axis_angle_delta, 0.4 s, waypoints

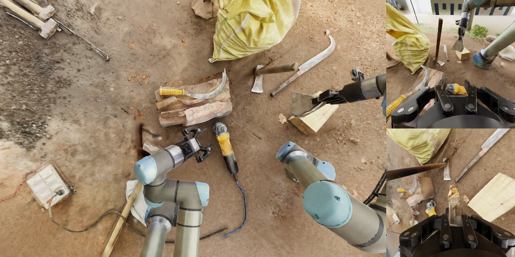R 328 -385 282, 9 46 -88, -39 -80 -46, 28. L 330 143 342, 13 -76 -64, -98 -17 0, 62. Camera 312 210 1115, 9 -3 -100, -32 -95 0

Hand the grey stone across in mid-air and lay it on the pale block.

right position: 0.0 -11.3 -2.9; rotation: 0.85 -0.29 0.45 25.2; gripper: 0.0
left position: 0.0 0.0 -0.1; gripper: 6.2
